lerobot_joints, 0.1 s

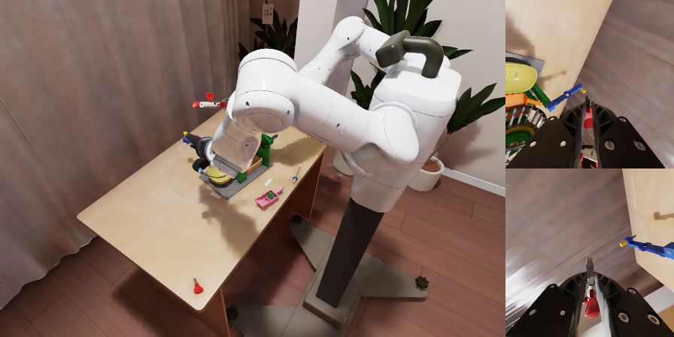R joints 7 -62 -41 -99 -125 -4 51, 582 29 278, 88 47 -6, -32 51 -80, 10. L joints -43 -53 87 -113 112 14 -34, 541 223 239, 86 -29 -42, 51 46 73, 10. Camera -54 745 856, 41 -59 -69, -82 -57 0
{"right_j1.pos": 6.8, "right_j2.pos": -62.0, "right_j3.pos": -41.0, "right_j4.pos": -99.2, "right_j5.pos": -124.9, "right_j6.pos": -4.0, "right_j7.pos": 51.3, "right_grip.pos": 12, "left_j1.pos": -43.4, "left_j2.pos": -52.6, "left_j3.pos": 87.1, "left_j4.pos": -113.0, "left_j5.pos": 111.8, "left_j6.pos": 14.2, "left_j7.pos": -33.6, "left_grip.pos": 12}

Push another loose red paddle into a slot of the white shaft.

{"right_j1.pos": 6.8, "right_j2.pos": -62.0, "right_j3.pos": -41.0, "right_j4.pos": -99.2, "right_j5.pos": -124.9, "right_j6.pos": -4.0, "right_j7.pos": 51.3, "right_grip.pos": 0, "left_j1.pos": -41.1, "left_j2.pos": -52.7, "left_j3.pos": 82.5, "left_j4.pos": -115.6, "left_j5.pos": 111.2, "left_j6.pos": 14.5, "left_j7.pos": -40.3, "left_grip.pos": 0}
